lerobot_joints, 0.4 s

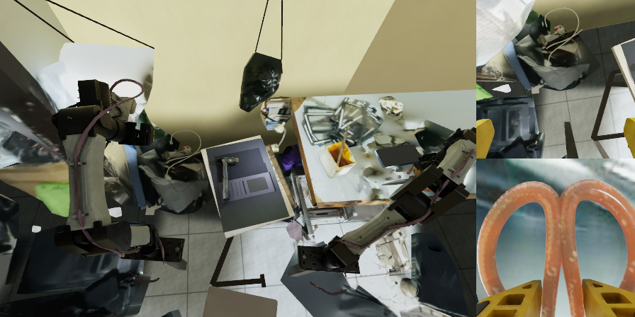R joints -47 118 109 -74 4 30, 276 -629 13, 2 -14 -99, -98 -22 1, 28. L joints 12 77 98 -83 5 11, 277 354 184, 47 1 -88, -1 -100 -1, 94. Camera -126 22 804, 48 1 -88, 6 -100 2
{"right_j1.pos": -47.2, "right_j2.pos": 117.5, "right_j3.pos": 108.7, "right_j4.pos": -74.3, "right_j5.pos": 4.3, "right_j6.pos": 29.6, "right_grip.pos": 30, "left_j1.pos": 12.3, "left_j2.pos": 77.1, "left_j3.pos": 97.9, "left_j4.pos": -83.0, "left_j5.pos": 5.3, "left_j6.pos": 11.5, "left_grip.pos": 100}

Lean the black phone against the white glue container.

{"right_j1.pos": -47.2, "right_j2.pos": 117.8, "right_j3.pos": 110.1, "right_j4.pos": -75.7, "right_j5.pos": 4.3, "right_j6.pos": 29.6, "right_grip.pos": 42, "left_j1.pos": 12.3, "left_j2.pos": 77.1, "left_j3.pos": 97.9, "left_j4.pos": -83.0, "left_j5.pos": 5.3, "left_j6.pos": 11.5, "left_grip.pos": 100}
